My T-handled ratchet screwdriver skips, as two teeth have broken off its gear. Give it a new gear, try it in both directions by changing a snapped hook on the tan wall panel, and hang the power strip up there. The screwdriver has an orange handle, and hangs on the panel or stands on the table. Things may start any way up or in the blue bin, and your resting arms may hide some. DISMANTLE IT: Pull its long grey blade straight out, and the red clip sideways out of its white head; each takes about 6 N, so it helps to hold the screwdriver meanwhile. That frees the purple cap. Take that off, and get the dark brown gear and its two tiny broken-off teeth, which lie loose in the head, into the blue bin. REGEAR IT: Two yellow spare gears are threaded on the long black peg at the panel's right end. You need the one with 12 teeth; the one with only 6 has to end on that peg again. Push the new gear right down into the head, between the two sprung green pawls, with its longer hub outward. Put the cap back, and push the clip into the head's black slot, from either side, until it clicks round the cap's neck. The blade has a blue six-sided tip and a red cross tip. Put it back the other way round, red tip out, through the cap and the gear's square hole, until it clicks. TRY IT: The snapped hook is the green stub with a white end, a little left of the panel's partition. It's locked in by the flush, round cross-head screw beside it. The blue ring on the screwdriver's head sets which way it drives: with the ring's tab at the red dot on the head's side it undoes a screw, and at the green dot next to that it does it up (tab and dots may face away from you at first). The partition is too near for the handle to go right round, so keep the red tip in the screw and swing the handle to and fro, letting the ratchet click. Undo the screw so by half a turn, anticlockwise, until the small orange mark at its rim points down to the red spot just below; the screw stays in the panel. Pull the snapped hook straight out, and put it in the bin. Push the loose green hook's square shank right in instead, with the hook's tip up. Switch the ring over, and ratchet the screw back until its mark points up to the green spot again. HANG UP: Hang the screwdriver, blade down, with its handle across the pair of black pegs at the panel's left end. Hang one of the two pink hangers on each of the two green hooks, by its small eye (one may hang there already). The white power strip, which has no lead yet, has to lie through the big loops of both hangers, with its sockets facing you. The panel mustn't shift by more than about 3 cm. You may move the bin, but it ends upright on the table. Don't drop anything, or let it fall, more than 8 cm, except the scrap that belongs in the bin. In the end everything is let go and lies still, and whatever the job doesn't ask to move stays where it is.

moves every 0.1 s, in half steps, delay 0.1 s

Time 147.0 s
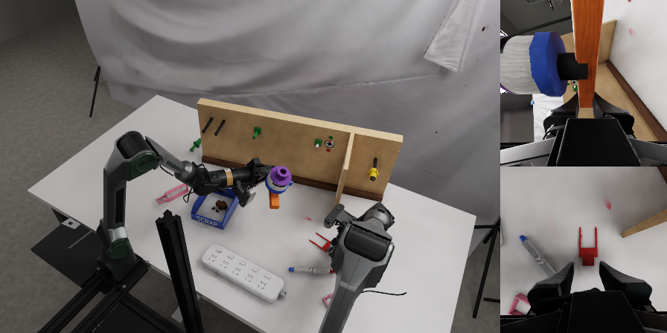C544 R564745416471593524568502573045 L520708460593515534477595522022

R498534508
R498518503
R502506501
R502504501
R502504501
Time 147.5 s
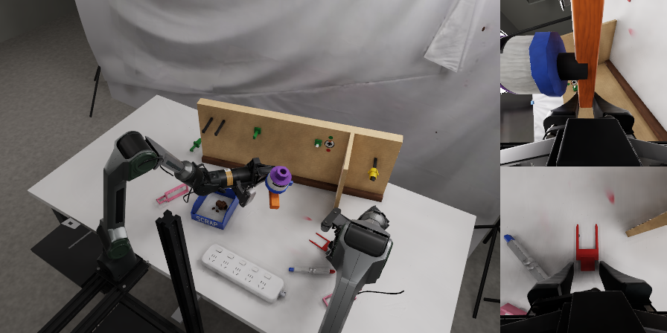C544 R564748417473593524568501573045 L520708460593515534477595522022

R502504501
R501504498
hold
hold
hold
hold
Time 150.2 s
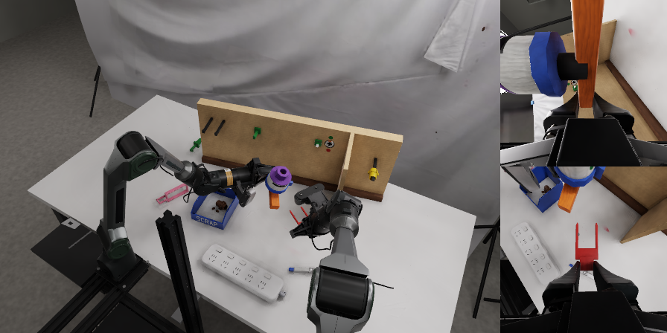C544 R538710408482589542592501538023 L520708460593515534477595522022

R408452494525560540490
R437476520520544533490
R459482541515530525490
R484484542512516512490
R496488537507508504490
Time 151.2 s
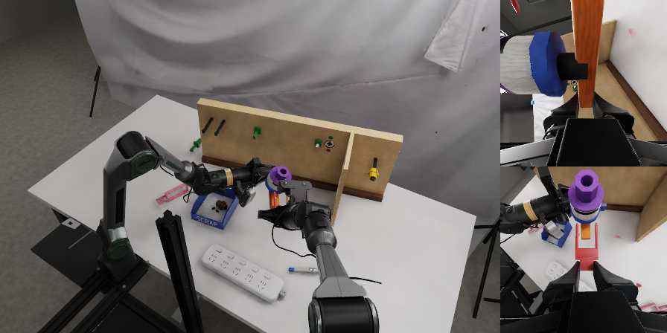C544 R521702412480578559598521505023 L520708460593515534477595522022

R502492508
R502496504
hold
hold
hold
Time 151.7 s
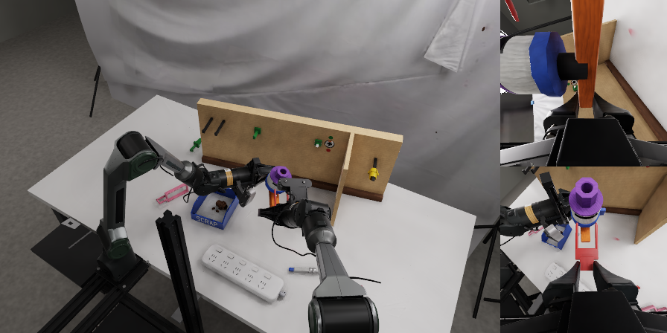C544 R522701413481577560598520505023 L520708460593515534477595522022

R500500504
R500500507500498500490
R501500510
R500500512500494500490
R500500507
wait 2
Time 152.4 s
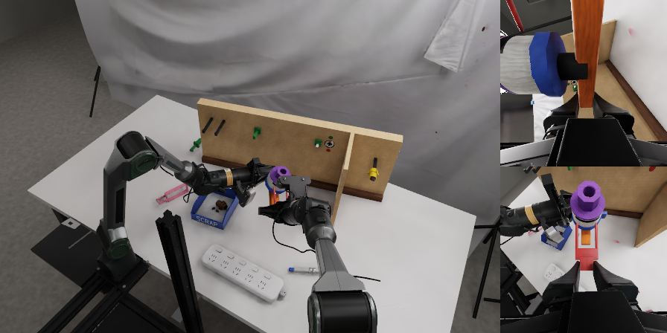C544 R522701415480577560598519508023 L520708460593515534477595522022

hold
hold
hold
hold
hold
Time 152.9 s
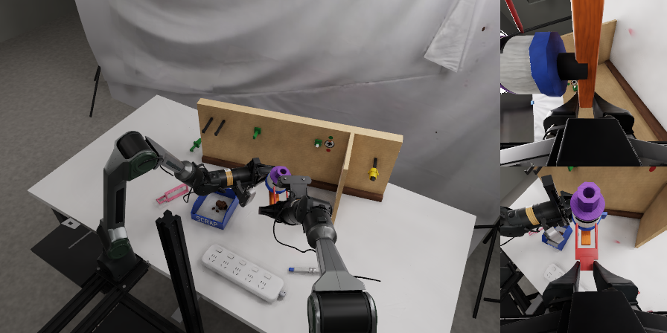C544 R522701415480577560598520508023 L520708460593515534477595522022

hold
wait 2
R501500503
R501498505
R501498505
hold
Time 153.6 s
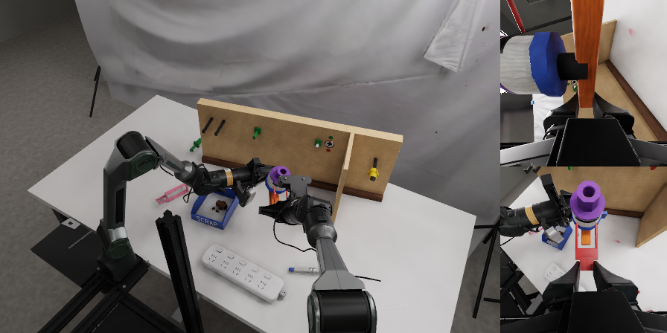C544 R522701415479577560598520508023 L520708460593515534477595522022

hold
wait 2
R500498507
R500498512
R500496516
R500496516
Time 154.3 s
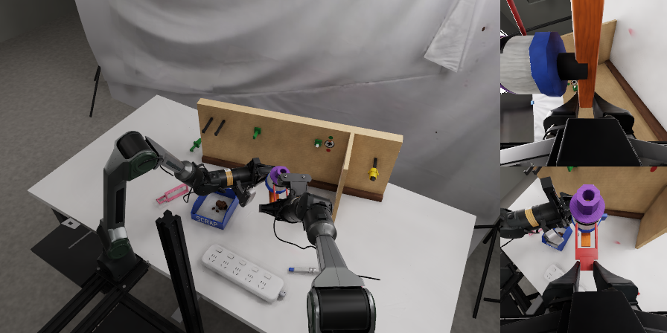C544 R522701417479577560598520508023 L520708460593515534477595522022

R501496510
R501496510
R502494513503502499490
R500496512
R500496507
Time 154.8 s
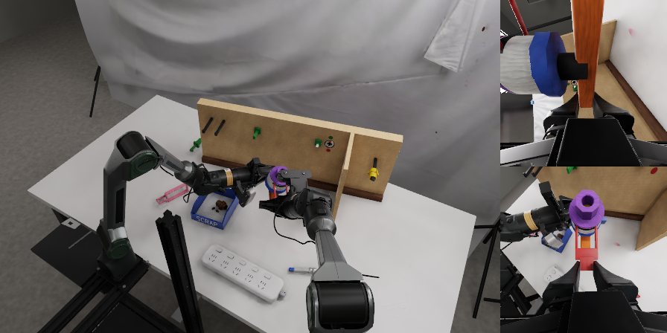C544 R522701419479578560598520507023 L520708460593515534477595522022

R501496505
R500496504
R500496504
R500496504
R501496505
R501498503
R501498503
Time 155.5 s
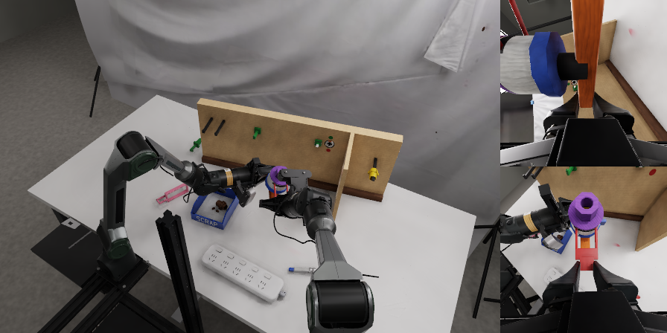C544 R522701420480577560598520507023 L520708460593515534477595522022

hold
hold
R500496512
R500492523
R500490531
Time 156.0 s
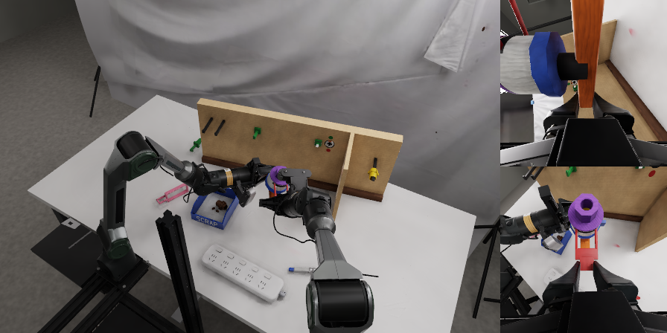C544 R522700421480577561598520507023 L520708460593515534477595522022

R499490532
R499490529
R498490527
R499492525
R498492522
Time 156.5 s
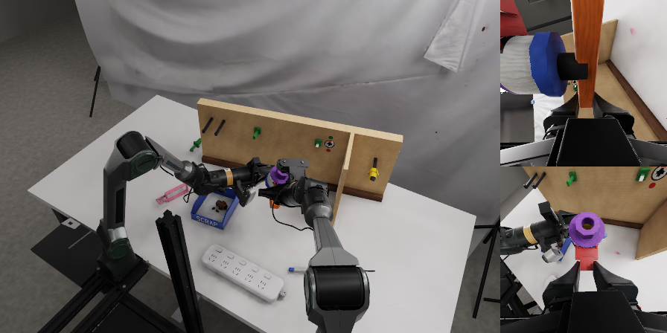C544 R522698428480577561598519508023 L519708461593514534478595521022

R499492521 L500504496
R501494514 L502504492
R500492512 L504506486503506502490
R502488513503502502490 L507506481505508503490
R502484513506504501490 L507508476504510505490
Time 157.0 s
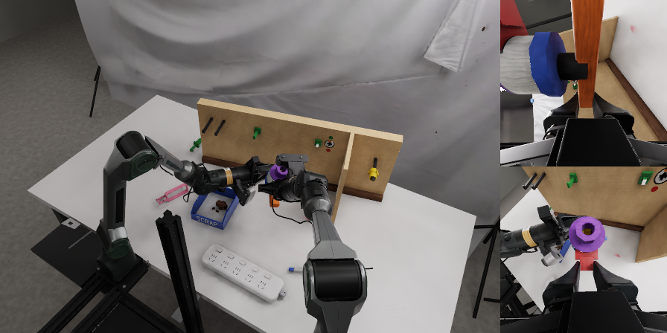C544 R522698431480577560598519508023 L519708461593514534477595522022

R503482514508504502490 L507510476504510505490
R503484511509502501490 L506508483504508505490
R503484511509502501490 L506508483505506503490
R504484512509502501490 L506508483505506503490
R504484512507502500490 L506508483503506502490
R504484512509502501490 L506508483502506504490
R504484512509502501490 L506508483502506504490
R503484511507502500490 L506508483503506502490
R503486511507502500490 L505508484503506502490
R503486511507502500490 L505506484503506502490
R503486511507502500490 L505506484503506502490
R504486509506502501490 L504506486503506502490
R504486509506502501490 L504506486503506502490
R504486509507502500490 L504506486502506504490
R504488509507502500490 L504506486502506504490
R504486509506502501490 L504506486503506502490
R504486509506502501490 L504506486503506502490
R504488509506502501490 L504506486503506502490
R504486509506502501490 L504506486503506502490
R503490507504500500490 L502504489503504502490
R501492505 L501502494502502501490
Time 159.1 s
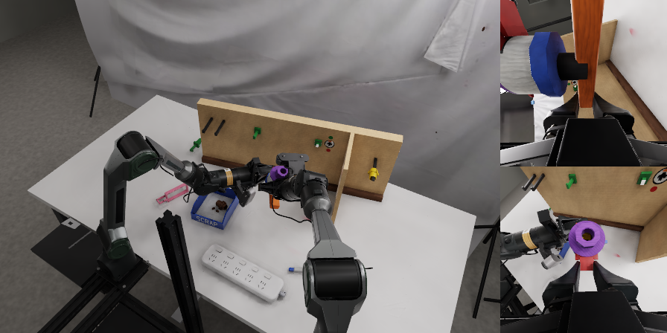C544 R522698431480577560598519507023 L520708460593514533477595522022

R501494503502500501490 L500502496
R502496501 L499502497502500501490
R500496500 L500502500
R500498500 L500500500
R500498500500500500523
R500496500500500500523
R500496500500500500518
R498506492 L494500510497496498490
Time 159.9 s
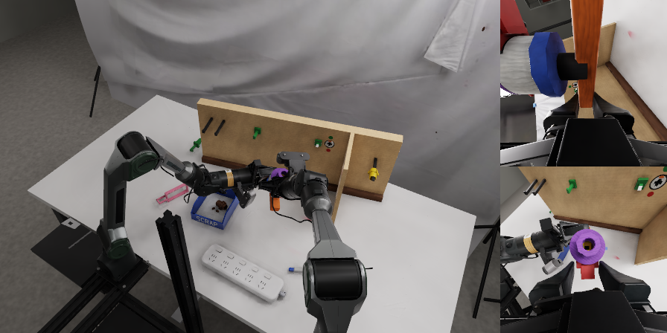C544 R522697432481576562598519507045 L520708458594515531477594525022

R496506491 L493500512497496498490
R496506491 L493500512497496498490
R496506491 L495498513497496498490
R496506491 L495498513497494498490
R496508491495498501500 L493498515495494497490
R497508489495498501500 L493498515497494498490
R497508489495498501500 L495496516497494498490
R496508491 L495494516497494498490
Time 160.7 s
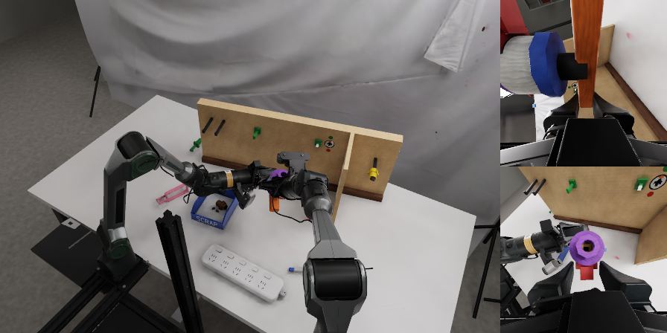C544 R522697432480576562598519507045 L520709458594515531477594524022

R498510492 L495494516497494498490
R498510492 L496494514497494498490
R498508492 L496494514497494498490
R499508495 L495494516497494498490
R500508496 L496494514497496498490
R499506497 L498494511
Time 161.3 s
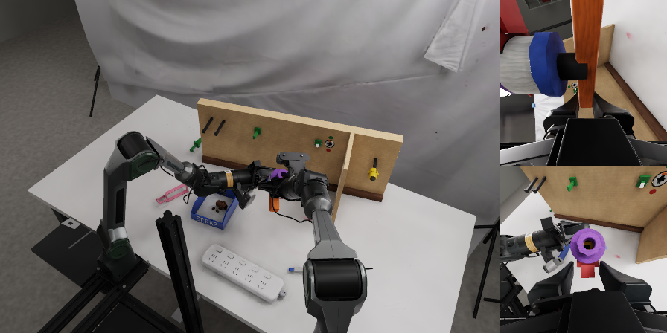C544 R522697431480577561598520508045 L520709459594515532477594523022

R501504498 L499494509
R501504498 L501494505
R501504498 L501494503
R501504498 L502494501
R501504498 L500496500
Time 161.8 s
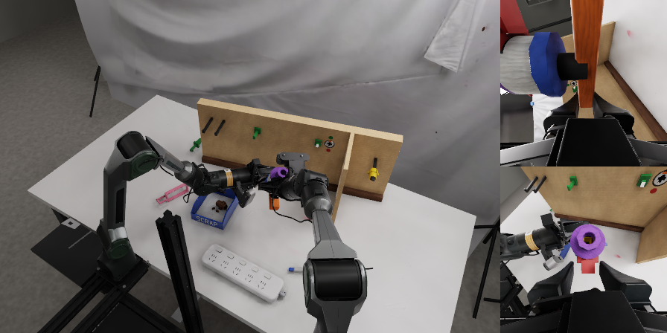C544 R522697431480577561598520508045 L520709460593515533477595522022

hold
hold
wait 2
R508480484
R512458468
R515440451
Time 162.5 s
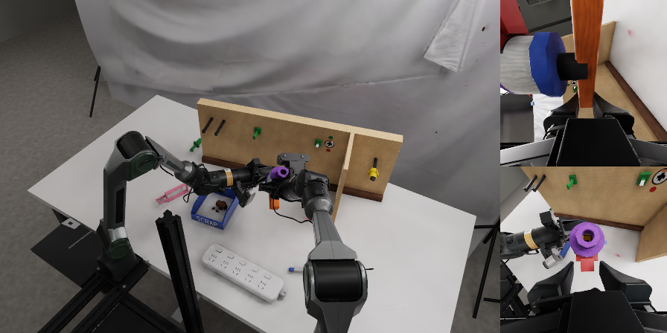C544 R523695429480577560598520507045 L520708460593515533477595522022

R516432446
R528462449491516504500
R537494454482532510500
R546534462472548516500
R548562466468556518500
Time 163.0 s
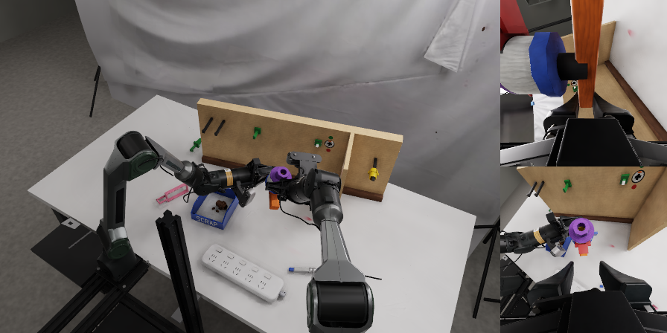C544 R528689419483581557596526492045 L520708460593515533477595522022

R550576467464560521489
R549580469464560521489
R548582470463560520494
R548586470463560520500
R547586468463560520500
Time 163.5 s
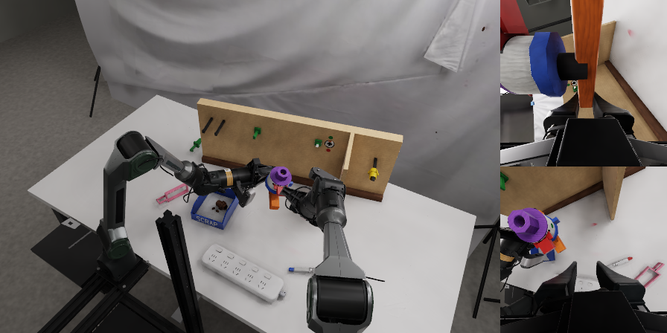C544 R536702413491590543581532451035 L520708460593515533477595522022

R548586466462560521500
R546586467462560521500
R546586467462560521500
R544584466462560521500
R542584465462560521500
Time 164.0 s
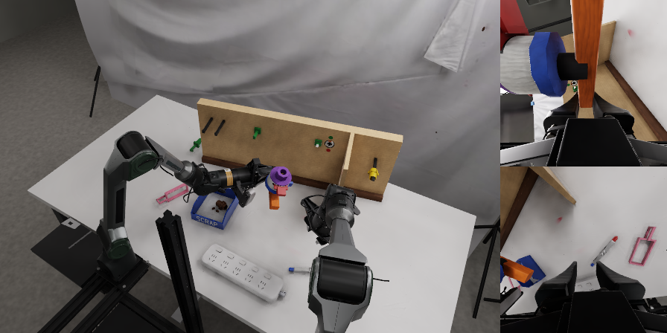C544 R546720406491597521544523413035 L520708460593515533477595522022

R539582465462560524500
R538582464462560524500
R534576467466556522500
R528568468469550521500
R517542480478532513500
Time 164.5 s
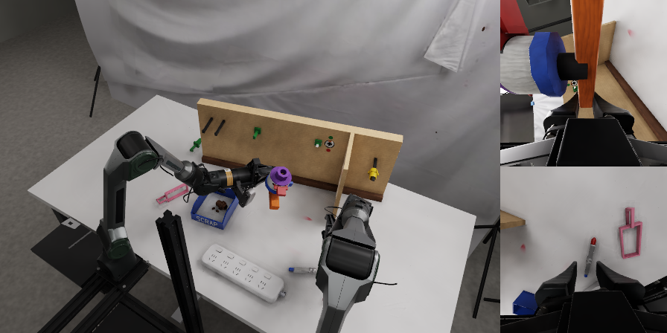C544 R555735400483598504503505400034 L520708460593515533477595522022

R504522489488516509500
R498508496493504503500
R498504499
R498504499
R498504499
hold
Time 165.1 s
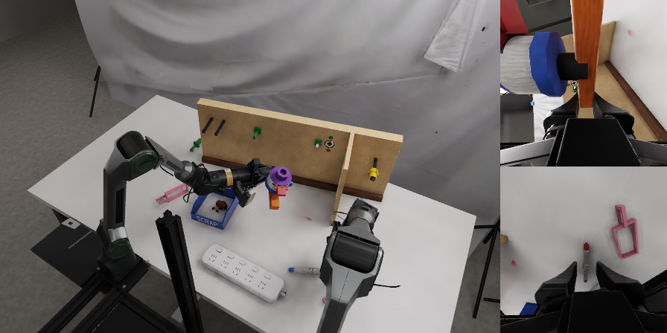C544 R556737399480598501496500400034 L520708460593515533477595522022

hold
hold
hold
hold
R496522500
R491544499
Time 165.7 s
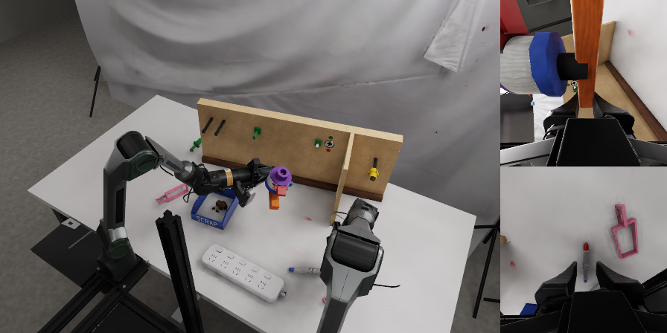C544 R556738399479598500496499400034 L520708460593515533477595522022

R487562499
R486570501502502501500
R490548501
R495524501
R497508501
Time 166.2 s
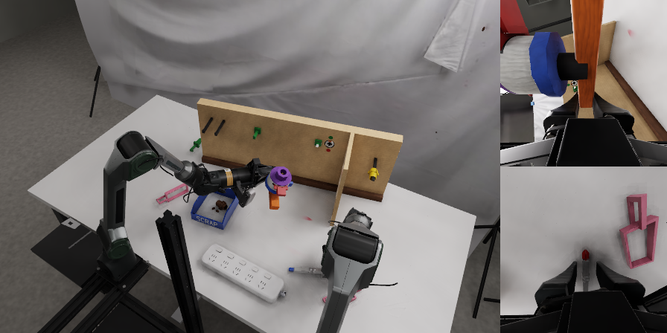C544 R554748399479598500494498400034 L520708460593515533477595522022

R497506498
R497506498
R497504498
R498504499
hold
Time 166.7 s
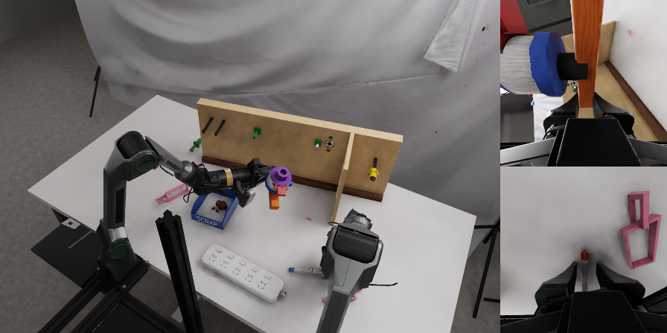C544 R553748398479598499495498400034 L520708460593515533477595522022

hold
hold
hold
hold
R500498500500500500466
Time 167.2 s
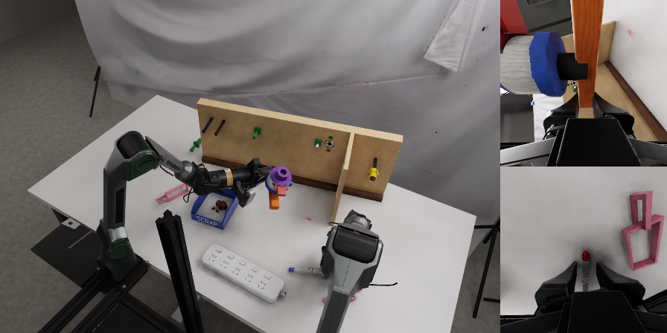C544 R554748398479598500495499400034 L520708460593515533477595522022

R500498500500500500466
R500500500500500500482
R500500500500500500490
R500498500500500500490
R500500500500500500490
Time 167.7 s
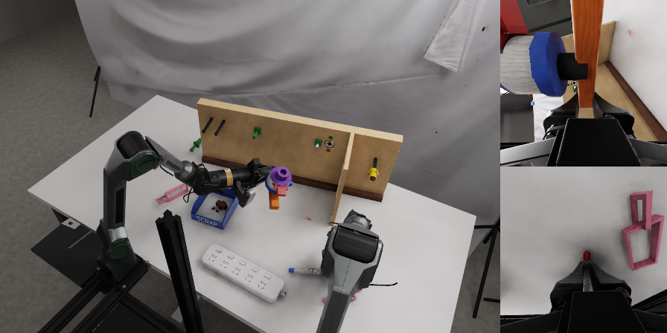C544 R554748398479598500495499400012 L520708460593515533477595522022

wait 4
R500466500
R500434500
R500402500511492493490
R503384502521484485490
R504374500534474474490
R504370498541464466490
